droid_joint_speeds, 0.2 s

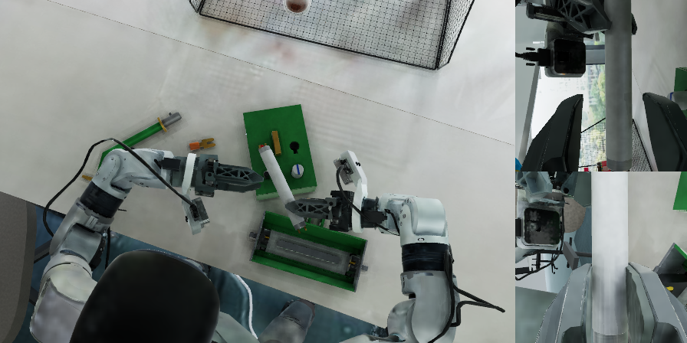R joints -61 -60 47 21 84 72 62, 253 -79 129, -16 93 -34, 32 -28 -91, 20. L joints -31 31 -10 3 35 -60 -31, 267 -8 139, 21 -97 -12, -3 11 -99, 35. Camera 83 -81 889, 26 10 -96, 33 -95 -1

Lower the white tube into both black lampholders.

[0.00, 0.01, 0.00, 0.01, -0.01, -0.01, 0.01, 0.91, 0.00, 0.00, 0.00, 0.00, 0.00, 0.00, 0.00, 0.58]
